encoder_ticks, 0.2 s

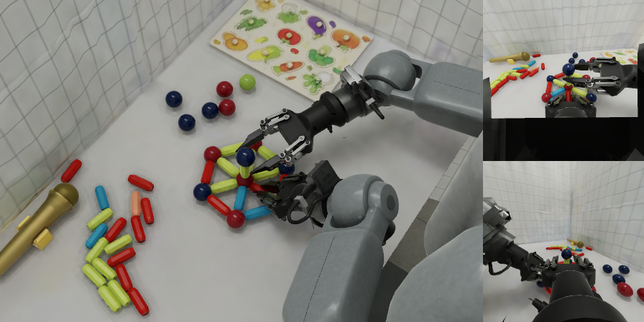R joints 108 -74 -151 88 4 10 -62, 415 -16 95, 40 90 -19, 92 -40 4, 52. L joints 41 -64 50 -103 -64 9 -72, 384 -10 21, 73 -6 -68, -9 -100 -1, 18. Camera 80 458 1041, 31 -42 -85, -80 -59 0
3272,1203,327,3048,2098,2165,1348,52,2516,1320,2613,879,1319,2152,1229,18

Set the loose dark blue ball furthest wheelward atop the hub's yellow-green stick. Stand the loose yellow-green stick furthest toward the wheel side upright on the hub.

3276,1203,328,3047,2101,2168,1347,54,2516,1320,2613,879,1319,2151,1229,0
